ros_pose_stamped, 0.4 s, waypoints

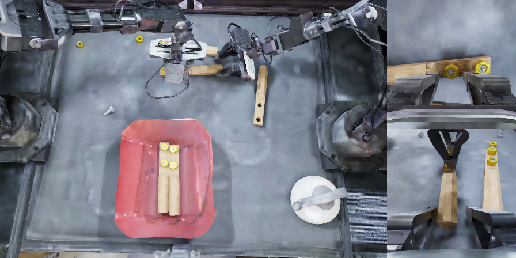R 214 -89 21, -10 84 -53, 99 10 -2, 40. L 203 25 35, -3 1 -100, 2 100 1, 31. Camera -246 -27 831, 30 1 -95, 3 -100 0
right_pose: {position: {x: 0.2135, y: -0.0892, z: 0.0213}, orientation: {x: -0.588, y: -0.646, z: -0.320, w: 0.367}}
right_gripper: {position: 0.0399}
left_pose: {position: {x: 0.2031, y: 0.0254, z: 0.0352}, orientation: {x: -0.012, y: -1.000, z: -0.005, w: 0.013}}
left_gripper: {position: 0.0312}

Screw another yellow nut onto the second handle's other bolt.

right_pose: {position: {x: 0.2133, y: -0.0899, z: 0.0213}, orientation: {x: -0.587, y: -0.647, z: -0.319, w: 0.367}}
right_gripper: {position: 0.0391}
left_pose: {position: {x: 0.2018, y: 0.0248, z: 0.0380}, orientation: {x: 0.417, y: -0.909, z: 0.005, w: 0.014}}
left_gripper: {position: 0.0320}
